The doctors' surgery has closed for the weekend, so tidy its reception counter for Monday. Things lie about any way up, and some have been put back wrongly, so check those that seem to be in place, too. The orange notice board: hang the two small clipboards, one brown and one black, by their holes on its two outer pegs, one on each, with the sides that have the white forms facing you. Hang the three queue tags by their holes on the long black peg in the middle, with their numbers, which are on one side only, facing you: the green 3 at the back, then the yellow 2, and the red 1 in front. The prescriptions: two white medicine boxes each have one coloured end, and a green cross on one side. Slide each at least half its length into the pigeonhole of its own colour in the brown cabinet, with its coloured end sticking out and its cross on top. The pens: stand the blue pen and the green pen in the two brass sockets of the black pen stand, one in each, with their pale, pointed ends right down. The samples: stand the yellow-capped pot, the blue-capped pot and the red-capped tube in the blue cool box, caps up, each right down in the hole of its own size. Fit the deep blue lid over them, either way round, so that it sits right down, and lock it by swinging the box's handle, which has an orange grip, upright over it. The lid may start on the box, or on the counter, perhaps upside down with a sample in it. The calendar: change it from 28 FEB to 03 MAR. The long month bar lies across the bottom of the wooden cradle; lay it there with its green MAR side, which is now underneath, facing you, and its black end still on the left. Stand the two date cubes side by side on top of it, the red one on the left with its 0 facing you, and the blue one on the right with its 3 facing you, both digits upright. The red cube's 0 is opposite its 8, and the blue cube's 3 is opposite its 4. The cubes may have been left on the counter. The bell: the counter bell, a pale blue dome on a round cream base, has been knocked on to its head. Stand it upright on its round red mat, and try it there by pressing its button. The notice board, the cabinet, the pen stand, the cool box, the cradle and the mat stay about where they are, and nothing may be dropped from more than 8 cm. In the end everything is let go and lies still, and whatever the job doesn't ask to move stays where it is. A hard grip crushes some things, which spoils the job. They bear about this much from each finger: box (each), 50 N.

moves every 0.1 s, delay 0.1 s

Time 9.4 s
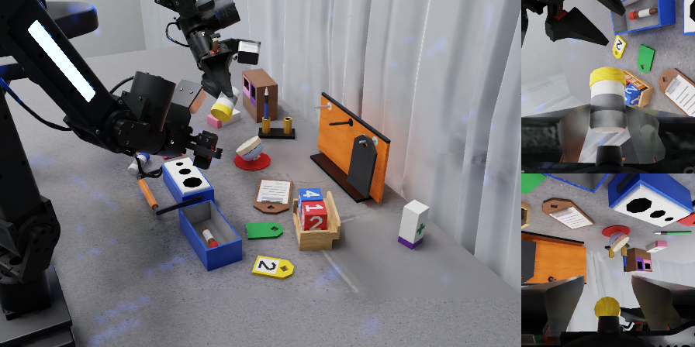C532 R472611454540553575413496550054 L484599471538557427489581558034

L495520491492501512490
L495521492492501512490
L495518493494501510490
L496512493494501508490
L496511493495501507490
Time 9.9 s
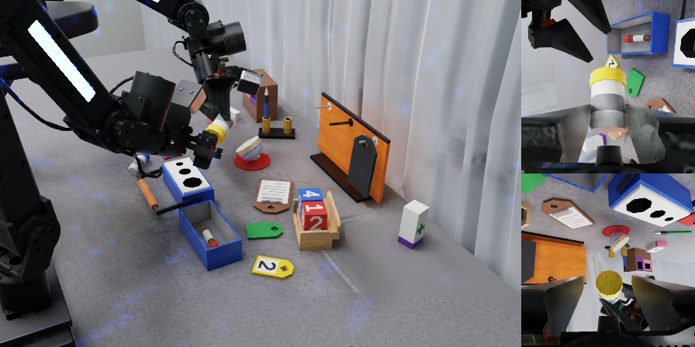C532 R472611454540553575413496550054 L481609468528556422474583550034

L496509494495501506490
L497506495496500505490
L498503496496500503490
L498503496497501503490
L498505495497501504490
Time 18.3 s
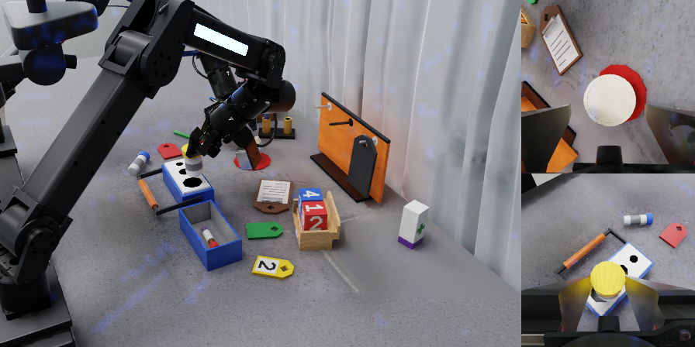C532 R464621468436572525532496595038 L489635510537582456437557553076

R496506495497500504490
R496504495497500503490
R495502496497500503490
R495500496497500503490
R495499495497500503490
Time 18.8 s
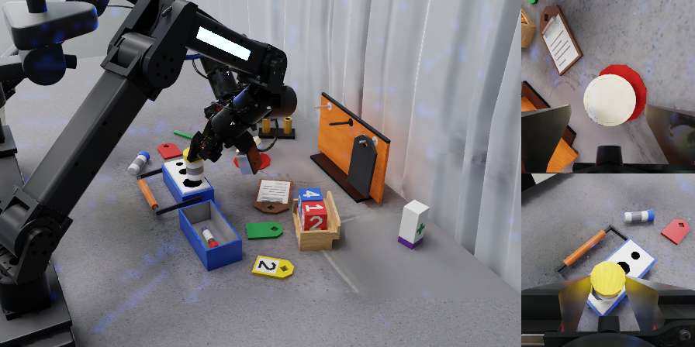C532 R465623468435572525533496594038 L489635510537582456437557553076

R495499495497500503490
R495500496497500503490
R495500496497500503490
R497500497
R498500499
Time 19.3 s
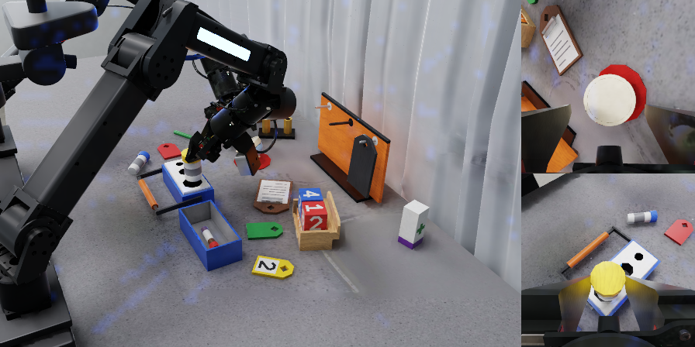C532 R464623467434571524533499594038 L489635510537582456437557553076

hold
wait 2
R500501500
R500502499500500502490
R500503499
R500504499
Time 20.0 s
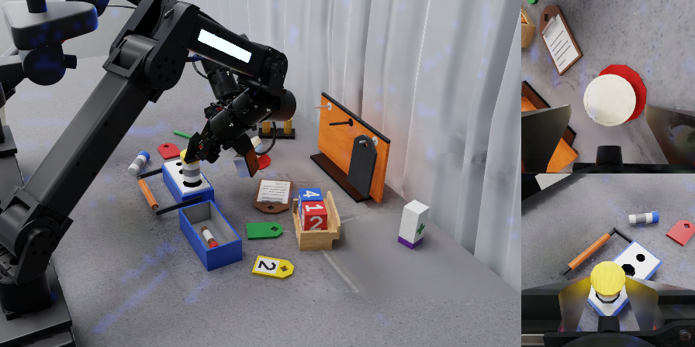C532 R463623467433570523533500594038 L489635510537582456437557553076

R501505499
R501507499
R501507500
R501508500
R501508500
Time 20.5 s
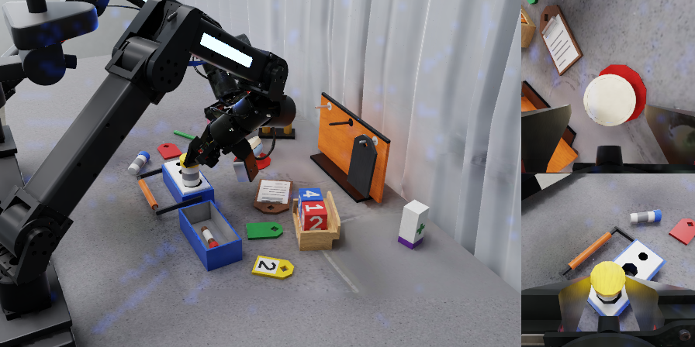C532 R463625466432569523533501594038 L489635510537582456437557553076

R502508499
R501509499
R500511499
R500508499
R501508499
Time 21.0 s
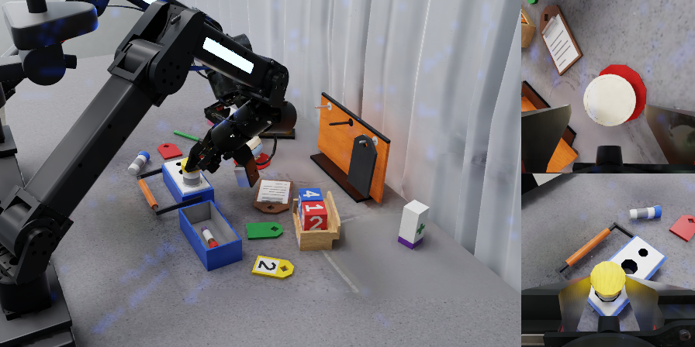C532 R463628467432569524534500594038 L489635510537582456437557553076

R500509499
R500508499
R501508499
R500509499
R501508499
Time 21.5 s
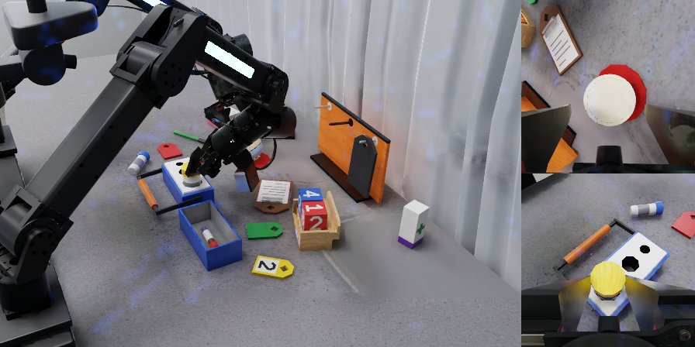C532 R463631467432569524534501594038 L489635510537582456437557553076

R501508499
R500509499
R500508499
R501505499
R501502499
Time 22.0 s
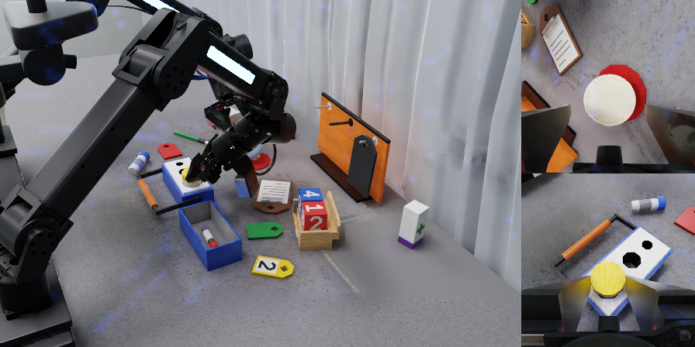C532 R463634467432569524533500594038 L489635510537582456437557553076

R500502499
R500502499
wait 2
L502502498
L503505497
L503507497500499499500
L504506497
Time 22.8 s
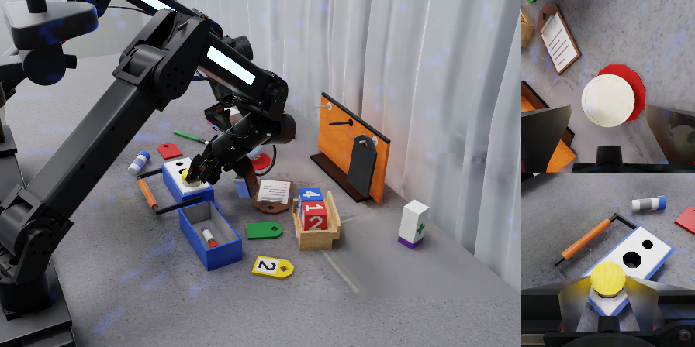C532 R463634467432569524533500594038 L489637510537582456437557552076

L504503497
L504503497
L504505497
L505506496500499500500
L505506496
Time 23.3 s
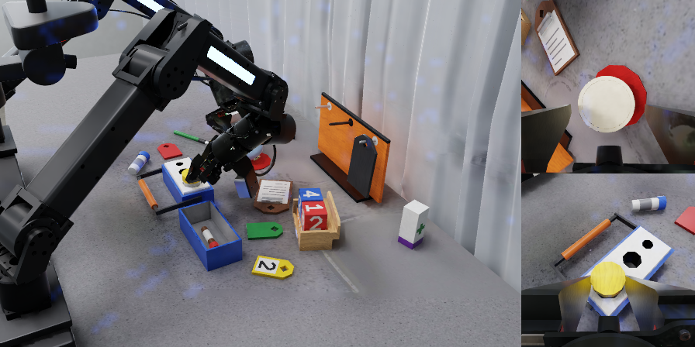C532 R463634466432569524533500594038 L490639509538582457436557552076

L504503497
L504504498
L504505497
L504506496
L505506496
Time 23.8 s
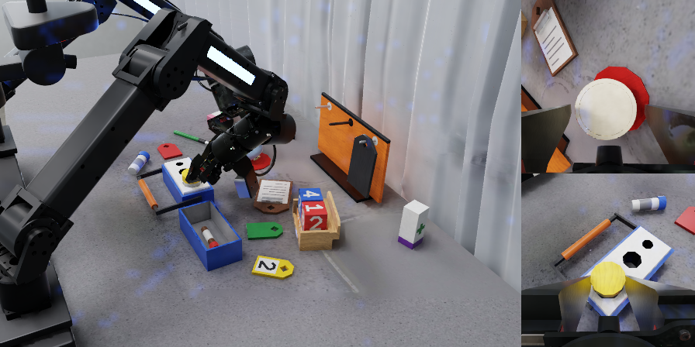C532 R463634466432569524533500594038 L491642508538582457436557551076

L504504497
L503502499
L502501500
L502502500
L502502500
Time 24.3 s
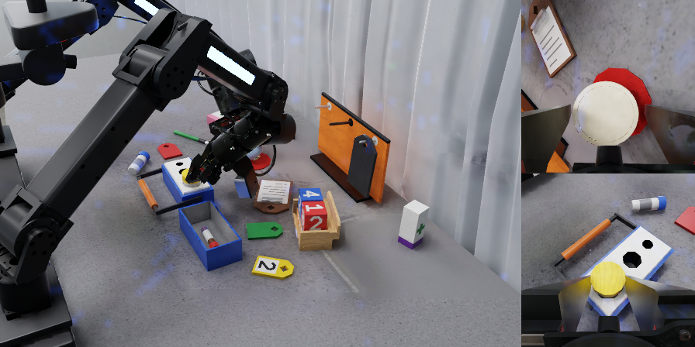C532 R463634466432569524533500594038 L492644507538582457436557551076

hold
hold
hold
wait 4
R500500500500499501518
R500500500500499501518 L499499500
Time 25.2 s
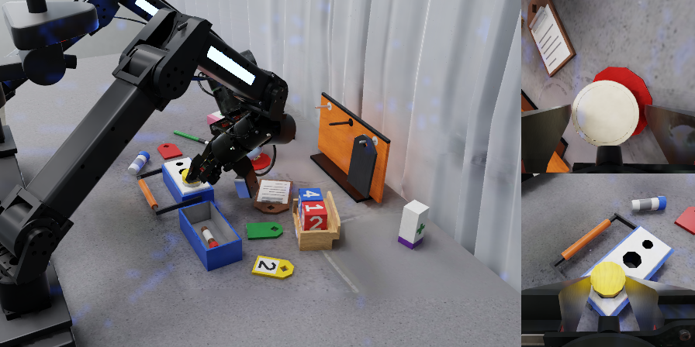C532 R463634466432569524533500594040 L493644507539582457436557551076

R501498500500500501513 L500500500500499500474
R502495501 L500500499500499500474
R507491499 L500500499500500500484
R511487497 L498501501501500501489
R516479498502501500500 L498501500501500501489
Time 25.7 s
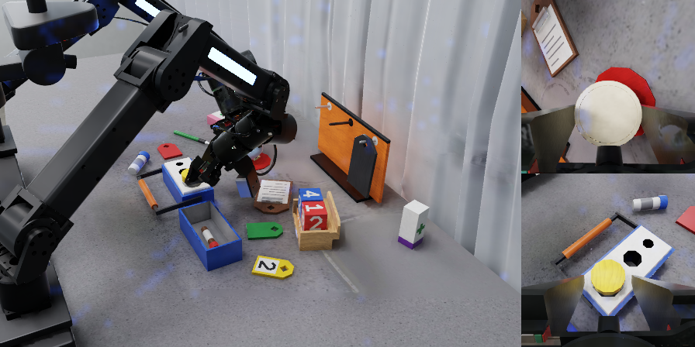C532 R464633466432570523532501595054 L493644506539581456436558551062

R518474500503502500500 L498501500501500501489
R515470510508504501500 L498497500
R511468519512507501500 L498493500
R507473520511506501500 L498493500
R507474526514506502509 L497486504500499498490
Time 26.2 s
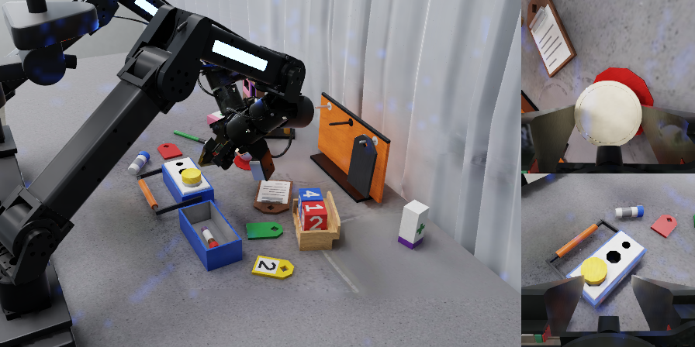C532 R471623469434567533537492592054 L492644507538582458435556551062

R507476530516507503509 L496480507500499496490
R505480526514506502505 L499480507500500496490
R506481527515505502513 L492487517502499492490
R507481531517505502512 L482493524503498490490
R507484527515505502507 L486493523503498490490
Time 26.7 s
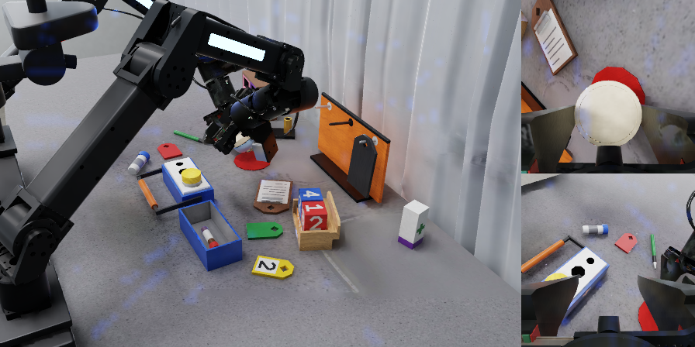C532 R474615480436558551545475586071 L488640510541582460436557552062

R507488527515504503500 L485492521504500487490
R507489528516503504500 L478493517505501486490
R507490528516503503500 L478493515504502486490
R507493530517502504500 L478490512503506484490
R508496534520501504500 L475488504501511482490
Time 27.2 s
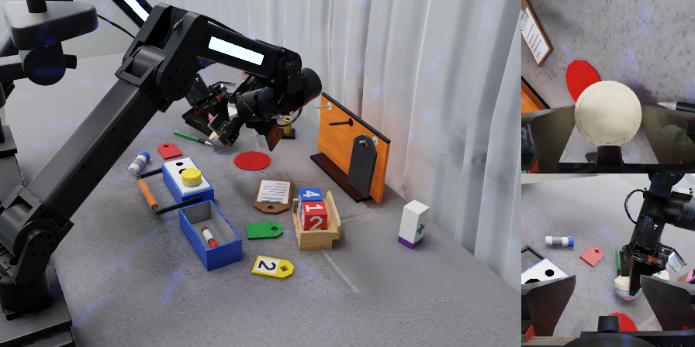C532 R476611492437543565551459576074 L476640519553577466444562554062

R506500528518500504500 L480484494497515481490
R505499521514499503500 L487482489495517481490
R503496511509499502500 L494478486494517480490
R502496505505499501500 L496475483493517480490
R501494502503499501500 L501470483493515479490
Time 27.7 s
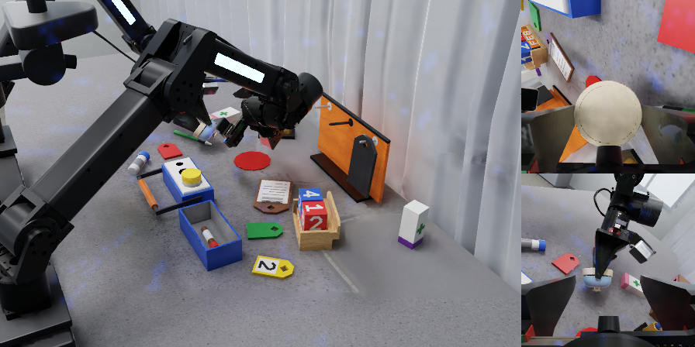C532 R478613501436528572554449567074 L467635517562561451472576559062

R501495501503499501500 L506467483494514479490
R500496501 L506475490496509485490
R500496501 L508477492497506487490
R501497501 L508478491497505489490
R501498501 L509476492497506488490
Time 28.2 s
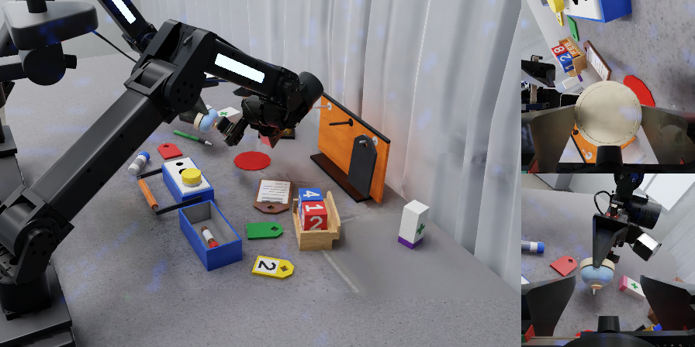C532 R478612502436526572554448567074 L469627512565545439496582557062

L508477492497505490490
L507480493497504491490
L505484494498504493490
L505484495498504493490
L504484495498503494490
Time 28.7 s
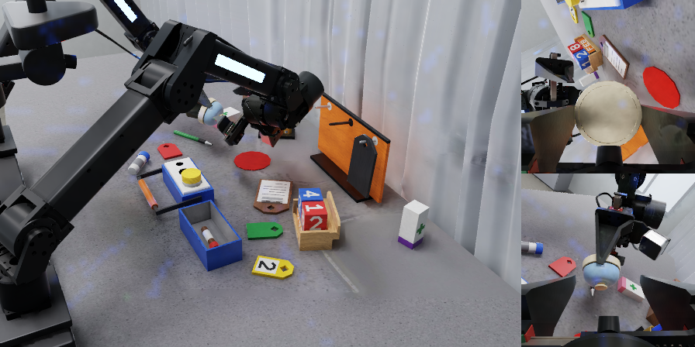C532 R478612502436525572553447566074 L472622510566538435507583555062

L504485494497503494490
L504484494497503493490
L503486496498503494490
L502488497498502495490
L501490498498502496490
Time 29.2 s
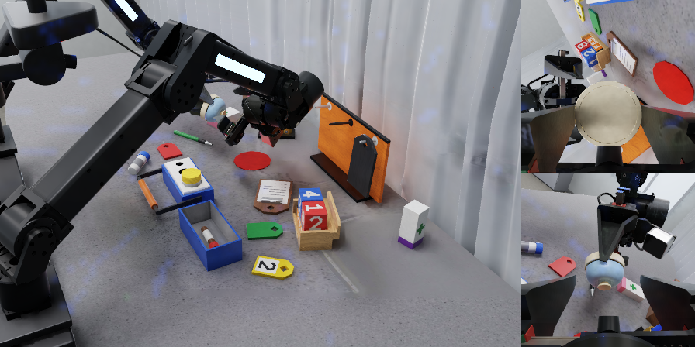C532 R478612502436525572553447566074 L474619508566535433511583554062

L501490498498502497490
L500491498498502497490
L500492498498502497490
L500493499499501497490
L500495500
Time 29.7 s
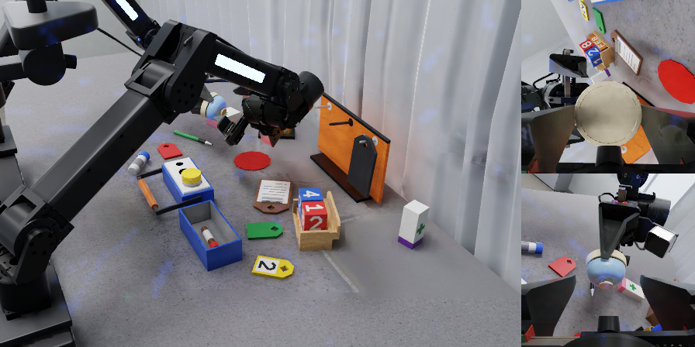C532 R478612502436525572553447566074 L474618508566532432514584553062

L500497500
hold
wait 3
R494502506
R489505512
R489504511
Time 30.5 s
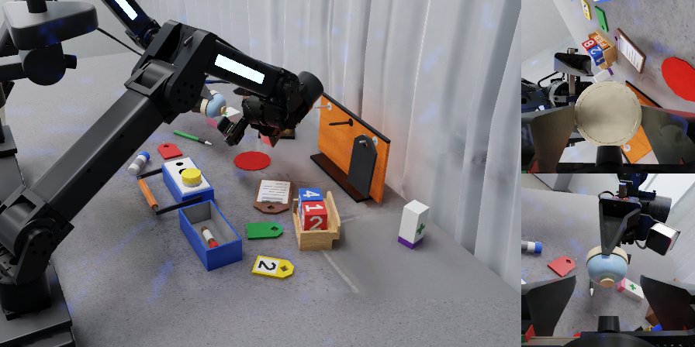C532 R478612503436525572553447566074 L474617508566531432515583553062

R490502511
R492503510499500499500
R494503510
R493503509
R495504506
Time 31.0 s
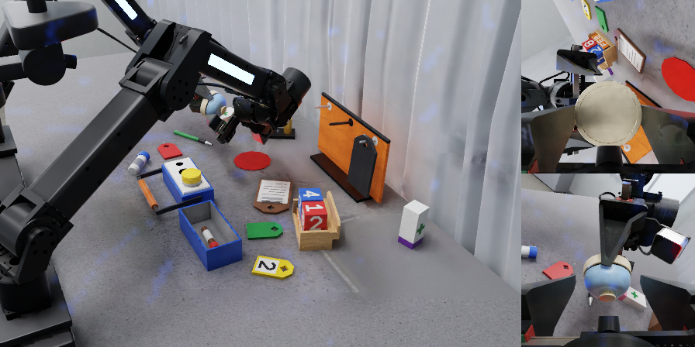C532 R473613508435524571552446566074 L474617508566531432515584553062

R497504505
R496504505
R495505506
R496504505
R497504504
